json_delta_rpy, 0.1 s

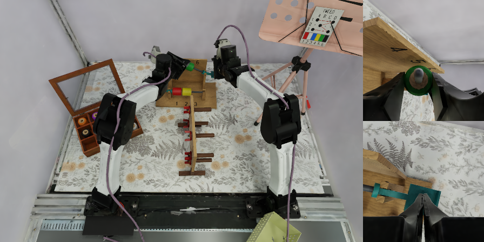R 580 -117 133, 79 18 -58, 23 -97 0, 0. L 584 33 174, 90 -35 -27, 9 -46 88, 37. Camera -125 44 896, 50 0 -87, 1 -100 1

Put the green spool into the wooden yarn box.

{"left": {"position": {"x": 0.2, "y": 9.4, "z": 4.9}, "grip": 0.24}}
